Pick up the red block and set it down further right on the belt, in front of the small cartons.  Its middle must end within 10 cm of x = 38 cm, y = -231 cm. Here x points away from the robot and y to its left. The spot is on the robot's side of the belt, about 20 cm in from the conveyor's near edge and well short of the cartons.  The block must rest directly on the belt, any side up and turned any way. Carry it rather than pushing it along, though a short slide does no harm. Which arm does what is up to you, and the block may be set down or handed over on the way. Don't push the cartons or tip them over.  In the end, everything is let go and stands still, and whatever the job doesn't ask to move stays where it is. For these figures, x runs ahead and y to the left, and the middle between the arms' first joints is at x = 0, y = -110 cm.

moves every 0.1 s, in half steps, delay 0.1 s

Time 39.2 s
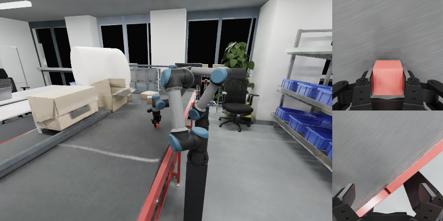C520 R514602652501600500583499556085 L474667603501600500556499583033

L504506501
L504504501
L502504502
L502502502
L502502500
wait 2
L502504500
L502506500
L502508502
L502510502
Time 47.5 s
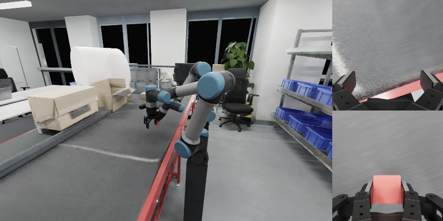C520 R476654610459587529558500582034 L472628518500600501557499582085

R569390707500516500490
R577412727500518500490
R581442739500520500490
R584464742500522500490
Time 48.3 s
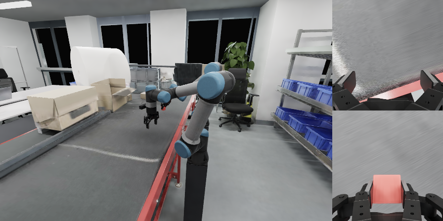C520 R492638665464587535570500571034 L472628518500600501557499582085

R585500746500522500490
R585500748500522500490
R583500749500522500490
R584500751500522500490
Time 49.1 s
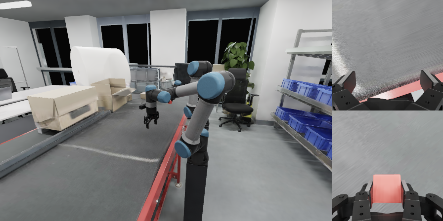C520 R511638725472587541582500557034 L472628518500600501557499582085

R582500751500522502490
R582500751500522500490
R584500751500522500490
R584500751500522500490
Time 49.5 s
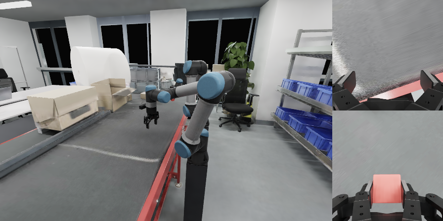C520 R520638755475587544587500549034 L471628518500600501557499582085

R584502751500522500490
R581502749500522500490
R581502749500522500490
R581502749500522500490
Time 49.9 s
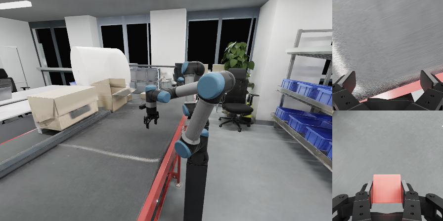C520 R529638785480586546591500541034 L471628518500600501557499582085

R581502749500524500490
R583502749500524500490
R583504749498524500490
R583504749498524500490
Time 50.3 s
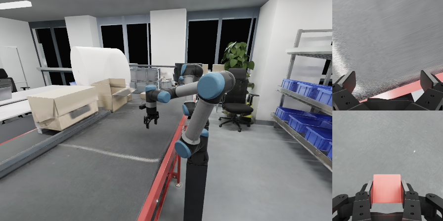C520 R539638815484586548595500532034 L471628518500600501557499582085

R583518747498522500490
R583530747500522500490
R579560737500522500490
R577584729500520500490
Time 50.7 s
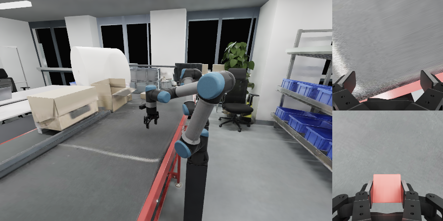C520 R548640846488586549597500523034 L471628518500600501557499582085

R567608695500518500490
R556622662498514500490
R541624614498510500490
R529620576498506500490
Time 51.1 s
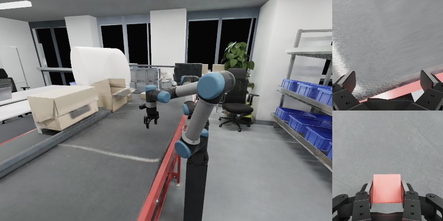C520 R555652869492586550599500516034 L471628518500600501557499582085

R519604543
R512590522
R508566511
R505548505
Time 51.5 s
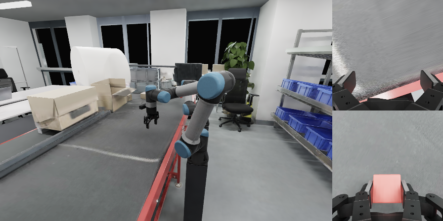C520 R557664874492587549599500515034 L471628518500600501557499582085

R504530501
R504518501
R504512501
R504508499
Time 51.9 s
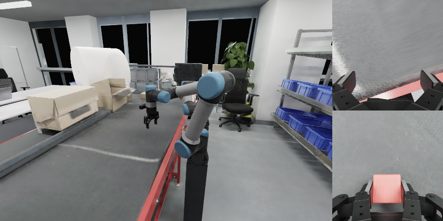C520 R557667874492587549599500515034 L471628518500600501557499582085

R504506499
R504504499
R504504499
R504504499
R504504499
R504504499
R502504500
R500504500
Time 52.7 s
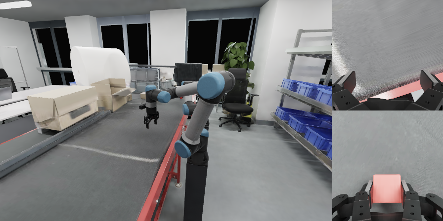C520 R558667874493587549599500514034 L471628518500600501557499582085

hold
hold
hold
hold
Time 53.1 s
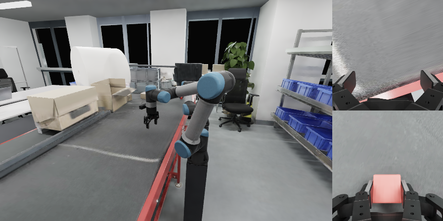C520 R558668874493587549599500514034 L471628518500600501557499582085

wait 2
R498498500500500500540
R498496500500500500540
R500496500500500500540
R500496498500500500540
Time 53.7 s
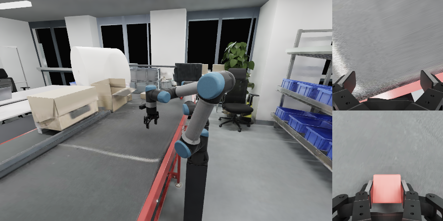C520 R558668874493587549599500514041 L471628518500600501557499582085

R500494498500500500540
R499492496500500500530
R501472485500500500516
R503452475502500500511
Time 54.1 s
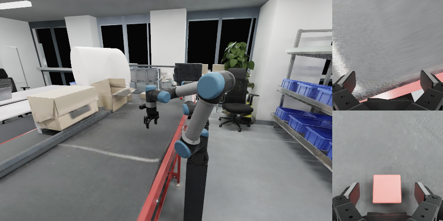C520 R558668874493587549599500514081 L471628518500600501557499582085

R504420458
R508394446
R510380439
R512374435
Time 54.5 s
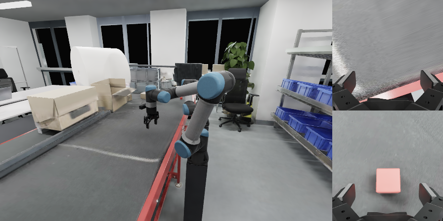C520 R558660869493587549599500514085 L471628518500600501557499582085

R509388443
R509402451
R507428464
R505448475
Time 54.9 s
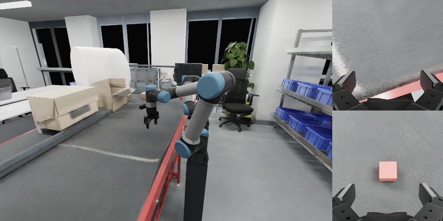C520 R559648863493587549599500514085 L471628518500600501557499582085

R503466485
R502478491
R503484493
R503488495
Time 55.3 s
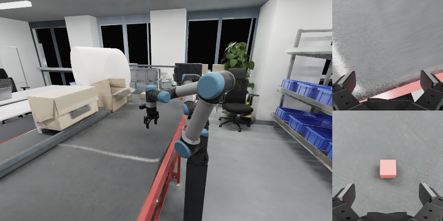C520 R559645861493587549599500514085 L471628518500600501557499582085

R504488497
R502488498
R502488498
R502488498
R502488498
R502490500
R502490500
R502490500
R502492500
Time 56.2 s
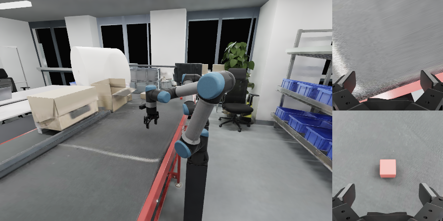C520 R559644861493587549599500514085 L471628518500600501557499582085

R502492500
R502494500
R500496498
R500498498
hold
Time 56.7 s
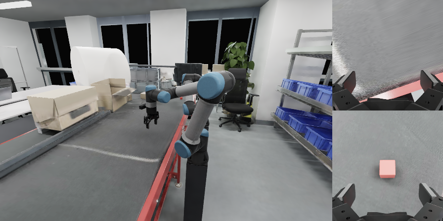C520 R560643861493586550599500514085 L471628518500600501557499582085

hold
hold
hold
hold
